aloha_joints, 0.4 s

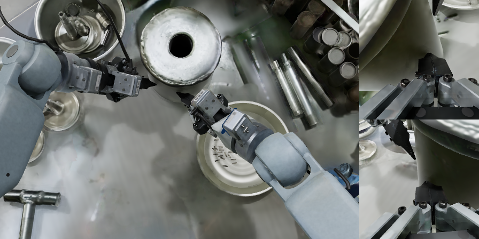R joints -65 61 1 87 13 -13 -15, 466 -79 135, 62 52 -58, 66 -75 2, 0. L joints 25 -73 19 -48 15 -23 60, 500 -26 130, -4 -69 -72, -89 35 -29, 0. Camera 256 -44 1160, 15 -3 -99, -17 -99 0
[0.437, -1.269, 0.340, -0.846, 0.260, -0.393, 1.049, 0.00, -1.140, 1.063, 0.009, 1.513, 0.235, -0.231, -0.266, 0.00]

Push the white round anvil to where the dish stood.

[0.408, -1.284, 0.373, -0.844, 0.224, -0.387, 1.001, 0.00, -1.114, 1.062, 0.032, 1.504, 0.233, -0.232, -0.250, 0.00]
